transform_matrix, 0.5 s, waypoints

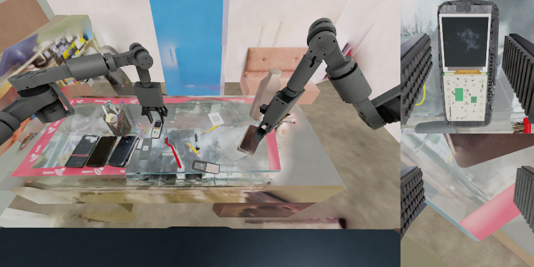R 433 -234 136, 6 5 -100, 67 -74 0, 56. L 593 204 37, 0 0 -100, -5 -100 0, 46. Base. Head 0 52. Camera 59 -1 604, 63 0 -78, 0 -100 0
right matrix: 0.739 0.671 0.062 0.433 0.669 -0.741 0.055 -0.234 0.082 0.001 -0.997 0.136; gripper: 0.056
left matrix: 0.998 -0.055 -0.005 0.593 -0.055 -0.998 0.003 0.204 -0.005 -0.003 -1.000 0.037; gripper: 0.046
base: 0.000 0.000 0.000
head: 0.000 0.900

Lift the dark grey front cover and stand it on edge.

right matrix: 0.477 0.879 0.021 0.399 0.878 -0.477 0.028 -0.134 0.035 0.005 -0.999 0.097; gripper: 0.058
left matrix: 0.999 -0.051 -0.008 0.555 -0.050 -0.914 -0.402 0.178 0.013 0.402 -0.915 0.104; gripper: 0.061
base: 0.000 0.000 -0.006
